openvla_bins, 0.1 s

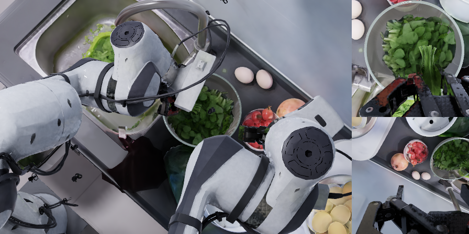R 197 35 1014, 7 -3 100, -99 -11 6, 88. L 21 -35 1279, 33 37 87, -39 89 -23, 26. Camera 1585, 0 -25 -97

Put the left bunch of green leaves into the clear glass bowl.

128 128 128 128 128 128 255 136 129 128 128 128 128 78
